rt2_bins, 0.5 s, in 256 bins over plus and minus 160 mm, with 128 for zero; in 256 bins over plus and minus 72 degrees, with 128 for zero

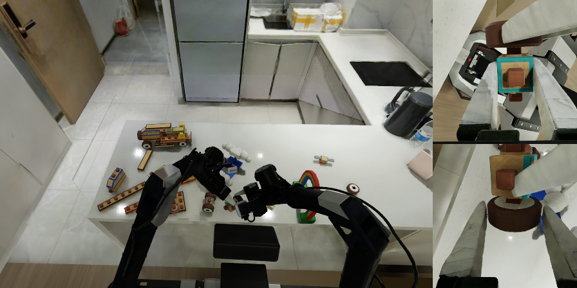R 304 -29 164, 25 59 -77, 75 39 54, 51. L 300 10 179, -25 -62 -74, -62 -48 62, 31. Camera -76 50 957, 64 2 -77, 4 -100 1

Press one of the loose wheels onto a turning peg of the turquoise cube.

0 120 140 133 129 132 132 227 134 123 131 125 124 128 255
